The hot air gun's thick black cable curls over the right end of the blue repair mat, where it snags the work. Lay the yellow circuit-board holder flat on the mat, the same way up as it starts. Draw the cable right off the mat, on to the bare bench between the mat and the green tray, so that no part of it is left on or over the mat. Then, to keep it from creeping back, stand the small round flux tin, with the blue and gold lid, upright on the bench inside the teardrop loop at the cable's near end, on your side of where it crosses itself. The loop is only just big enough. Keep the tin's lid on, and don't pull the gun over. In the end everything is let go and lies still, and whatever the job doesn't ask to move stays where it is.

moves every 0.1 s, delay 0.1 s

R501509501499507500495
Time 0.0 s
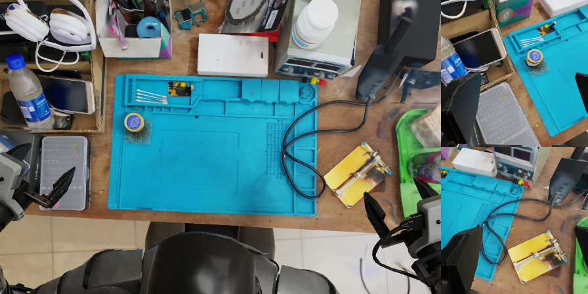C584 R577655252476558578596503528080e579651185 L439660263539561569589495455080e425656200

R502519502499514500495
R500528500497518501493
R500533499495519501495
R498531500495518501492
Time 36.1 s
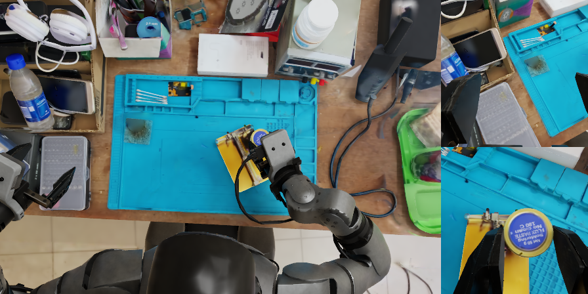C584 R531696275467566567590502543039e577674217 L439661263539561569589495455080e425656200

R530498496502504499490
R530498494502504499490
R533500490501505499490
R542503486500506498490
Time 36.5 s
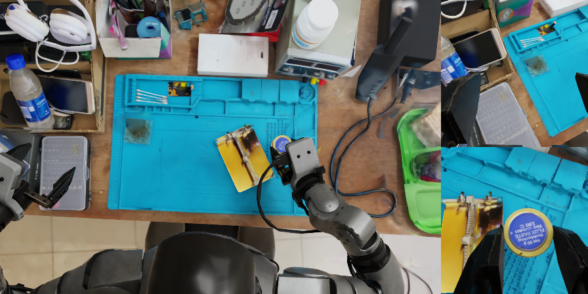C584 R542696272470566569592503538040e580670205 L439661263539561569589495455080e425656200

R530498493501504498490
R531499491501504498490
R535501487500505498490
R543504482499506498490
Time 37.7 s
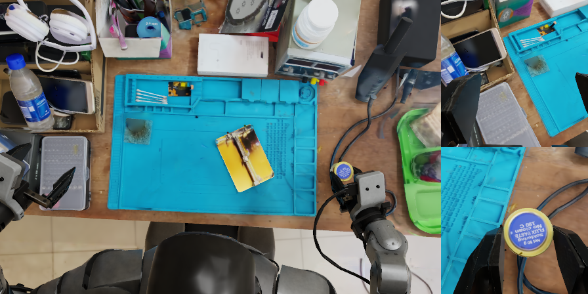C584 R573698258482564575597502522040e574660180 L439661263539561569589495455080e425656200

R528504481498504498490
R528504480498504498490
R528505477498504499490
R531506475497505499490
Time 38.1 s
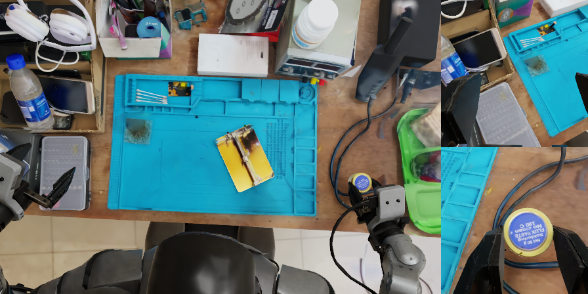C584 R583698253486563576598501517040e571659177 L439661263539561569589495455080e425656200

R527505479497504499490
R520504483497503499490
R517504484497503499490
R515504485497503499490
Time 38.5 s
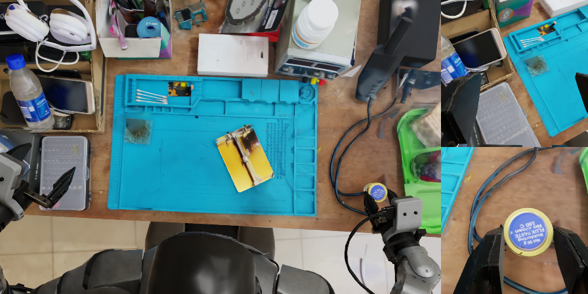C584 R590699249488563577599502514040e570658176 L439661263539561569589495455080e425656200

R515504486497503499490
R513503487497503499490
R511503487497502499490
R511502488497502499490
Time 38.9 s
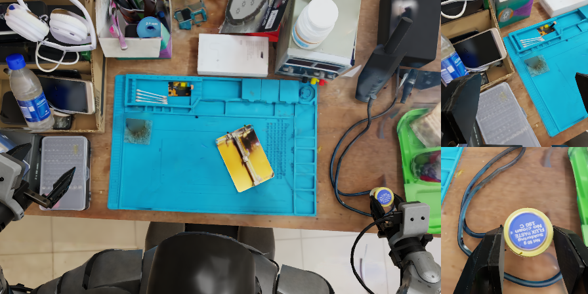C584 R594700246490563577599502512040e570658176 L439661263539561569589495455080e425656200

R511503487497502499490
R511503488497502499490
R508502490497502499490
R506502492497501499490
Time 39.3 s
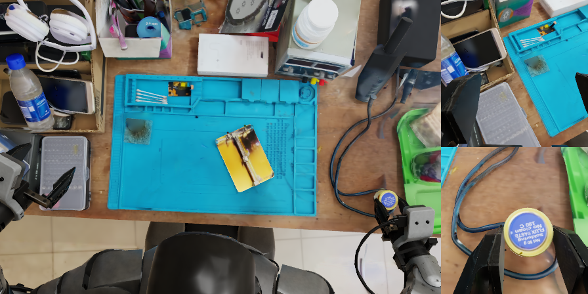C584 R596700245491563577599501511040e570659176 L439661263539561569589495455080e425656200

R504501493497501499490
R504502492497501499490
R504502493497501499490
R504502492497501499490
R503501494
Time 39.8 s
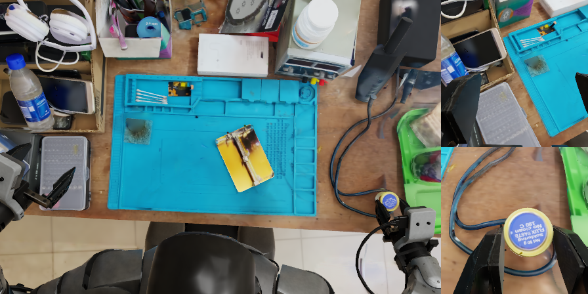C584 R597700244492564576599501510040e570658175 L439661263539561569589495455080e425656200

R502501497
hold
hold
hold
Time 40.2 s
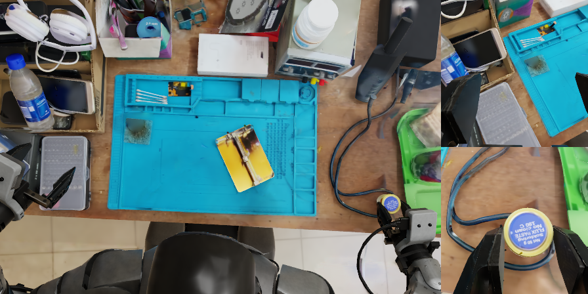C584 R598700243493565576600501509040e570658175 L439661263539561569589495455080e425656200

hold
R499506499
R498510499
R497511499
R497511499
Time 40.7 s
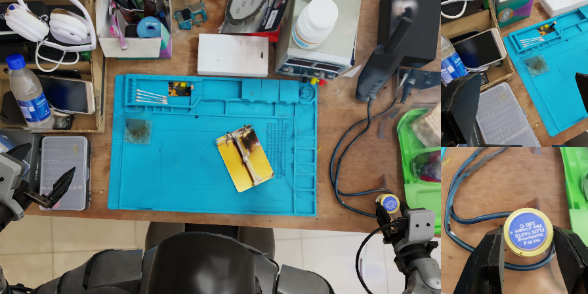C584 R597702243492565576600500510040e570659175 L439661263539561569589495455080e425656200

R498510499
R499509500
R499509500
R499509500
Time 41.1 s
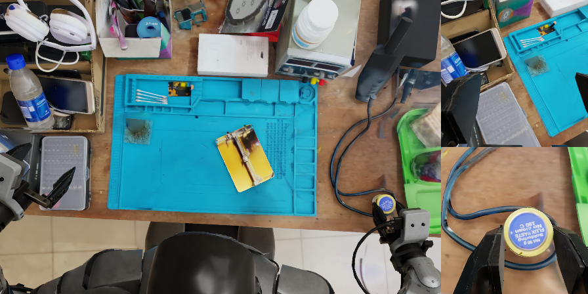C584 R597705243492565575599500510040e570660176 L439661263539561569589495455080e425656200

R499510499
R499507499
R499504500
R499502500
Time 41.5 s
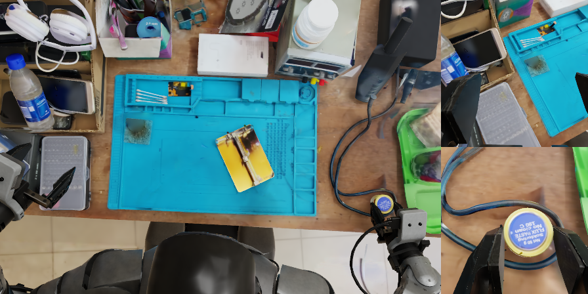C584 R597707242492565575600500510040e569661176 L439661263539561569589495455080e425656200

R499502500
hold
R499501501
hold
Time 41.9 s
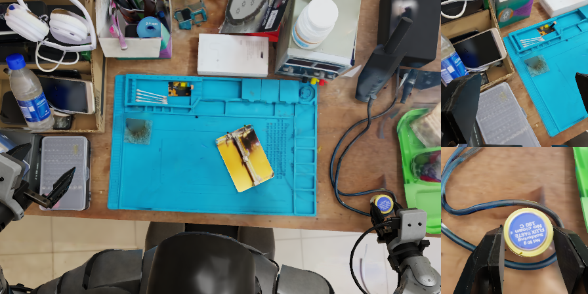C584 R597708243492565575600500510040e569662176 L439661263539561569589495455080e425656200

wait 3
R499501500500500500514
R499501500500500500513
R499501499500500500510
hold
hold
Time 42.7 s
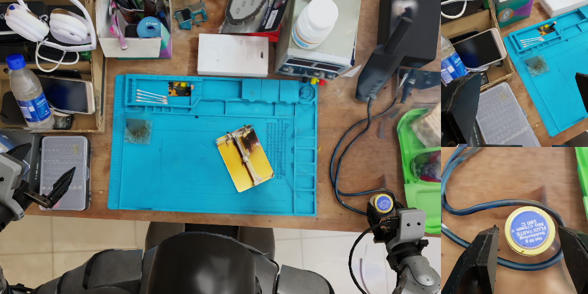C584 R597708243492565575600501510051e569661176 L439661263539561569589495455080e425656200

hold
R501486497
R501473494
R501457494500500500517
R500448497501500501517
R500450498502500501521
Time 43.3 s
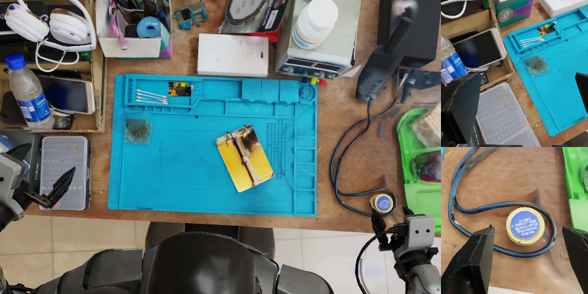C584 R597699239493567574600500510062e569655173 L439661263539561569589495455080e425656200

R500454499503500501513
R501471501502500500507
R501485502
R501495501
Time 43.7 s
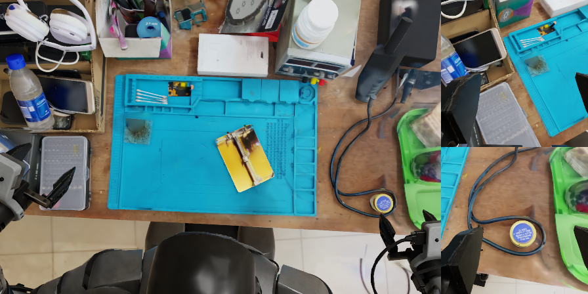C584 R597686239492566575599500510078e568648171 L439661263539561569589495455080e425656200

R501498500
R501498499
R502499499
hold
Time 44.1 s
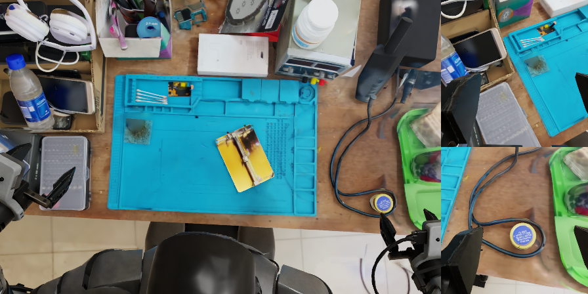C584 R597685239492566575599500510078e568648171 L439661263539561569589495455080e425656200

hold
hold
hold
hold
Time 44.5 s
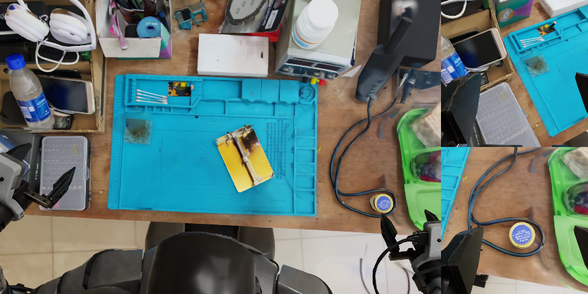C584 R597685239493566575600500510078e568647171 L439661263539561569589495455080e425656200

hold
hold
hold
hold
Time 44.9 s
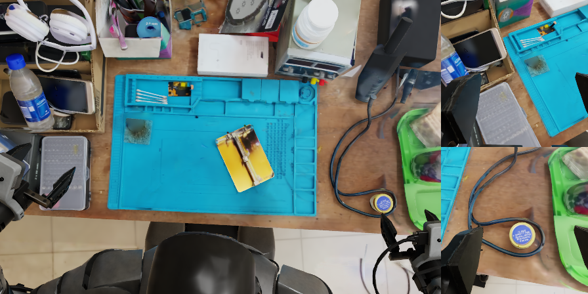C584 R597685239492566575600500510078e568648171 L439661263539561569589495455080e425656200

hold
hold
hold
hold
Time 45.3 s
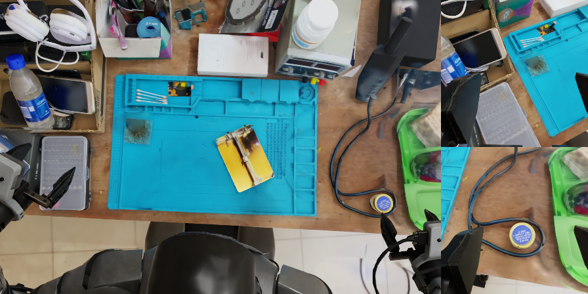C584 R597685239492566575600500510078e568648171 L439661263539561569589495455080e425656200

hold
hold
hold
hold
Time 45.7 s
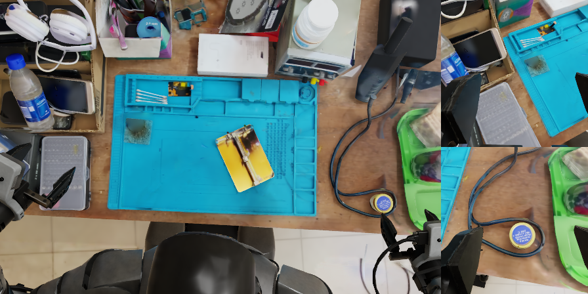C584 R597685239492566575600500510078e568648171 L439661263539561569589495455080e425656200

done
